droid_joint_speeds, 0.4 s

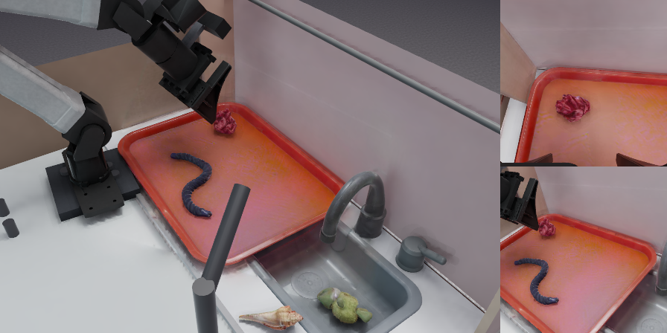R joints -3 51 33 -35 -8 -11, 220 2 92, 61 10 -78, 18 -98 1, 74. Camera -44 -704 557, 36 69 -63, 88 -47 0

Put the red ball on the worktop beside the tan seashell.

[0.39, 0.13, -0.05, 0.24, 0.38, 0.45, 0.00]
